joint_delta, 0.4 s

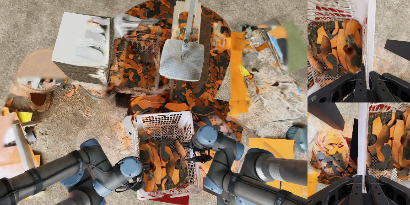R joints -18 -77 -148 -46 95 -122, 193 -156 44, -8 1 -100, -23 97 3, 6. L joints -140 -69 -154 -46 88 -244, 52 114 39, -2 -3 -100, -24 97 -2, 5. Camera 61 32 1258, 27 4 -96, 13 -99 0

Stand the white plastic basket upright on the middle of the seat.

R586537406570499572494 L369370503637501357495
